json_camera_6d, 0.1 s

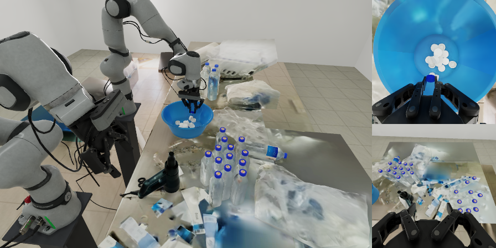R -159 103 569, 48 75 46, -13 58 -81, 90. L 41 -79 1324, 1 80 61, -96 -16 23, 27. Camera 816, 0 -81 -59
{"right": {"position": [-0.159, 0.103, 0.569], "rotation": [0.868, -0.328, -0.372, -0.126, 0.580, -0.805], "gripper": 0.090}, "left": {"position": [0.041, -0.079, 1.324], "rotation": [-0.278, 0.585, -0.761, -0.960, -0.158, 0.230], "gripper": 0.027}}

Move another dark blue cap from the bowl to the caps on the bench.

{"right": {"position": [-0.159, 0.103, 0.569], "rotation": [0.868, -0.328, -0.372, -0.126, 0.580, -0.805], "gripper": 0.090}, "left": {"position": [-0.006, -0.120, 1.310], "rotation": [-0.274, 0.570, -0.775, -0.962, -0.162, 0.221], "gripper": 0.000}}
